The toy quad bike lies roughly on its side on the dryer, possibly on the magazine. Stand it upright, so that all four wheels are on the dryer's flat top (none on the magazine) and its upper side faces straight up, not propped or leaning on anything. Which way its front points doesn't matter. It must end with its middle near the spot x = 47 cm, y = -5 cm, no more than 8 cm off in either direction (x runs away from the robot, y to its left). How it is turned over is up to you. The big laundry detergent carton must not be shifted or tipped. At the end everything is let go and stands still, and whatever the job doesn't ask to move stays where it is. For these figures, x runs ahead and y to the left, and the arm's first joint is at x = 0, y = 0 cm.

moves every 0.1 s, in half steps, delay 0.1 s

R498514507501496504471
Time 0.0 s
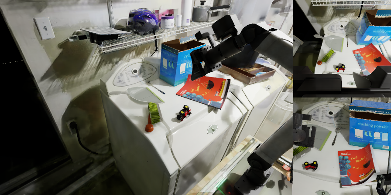C535 R553576396454568558578500562073

R496528517503494510471
R501562523507484520483
R506592529509476526500
R512612524520466533500
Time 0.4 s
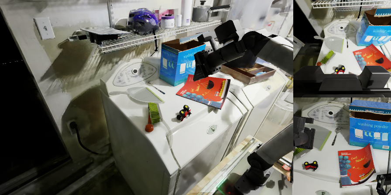C535 R555581398450564558578503563045

R510610518532458538500
R504594505539456538500
R496572498547456534500
R485548497547460528500
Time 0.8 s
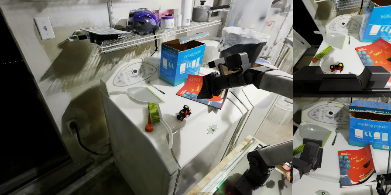C535 R563605399435552556570511571045

R483542496542466522500
R479528499533474514500
R477522504525480511500
R483510504516486507500
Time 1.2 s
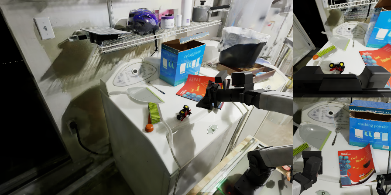C535 R562613398424536554559505580045

R488510502511490504500
R493518498503492500500
R495526494496494498500
R497534490493496498500
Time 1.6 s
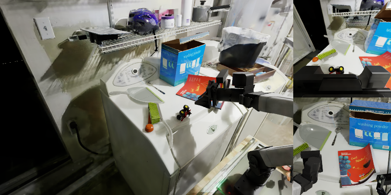C535 R560610399421528554557500582045

R498536488492496496500
R499532490492496496500
R501522494493498498500
R499512496
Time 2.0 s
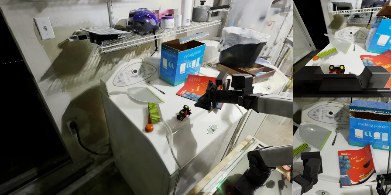C535 R560613399421530553556501583045

R499508496
R500506497
hold
hold
